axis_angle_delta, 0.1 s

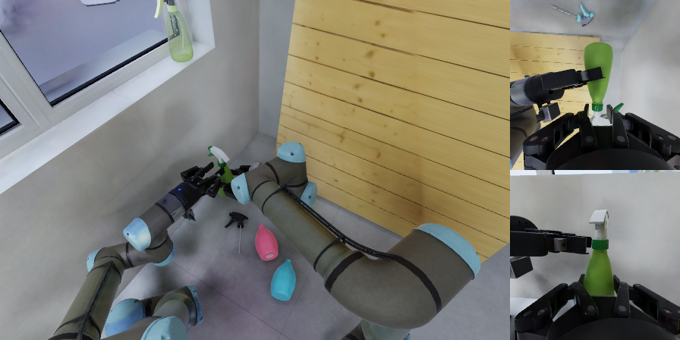R 459 128 341, 27 92 -28, 96 -28 0, 60. L 432 142 418, 91 -42 -5, 41 91 -6, 41. Camera -114 -92 1083, 64 12 -76, 18 -98 0

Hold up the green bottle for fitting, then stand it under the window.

right position: 0.0 0.0 0.0; rotation: 0.71 -0.52 0.48 0.2; gripper: 2.1
left position: -0.8 0.3 0.8; rotation: 0.16 0.87 -0.46 0.1; gripper: 4.1
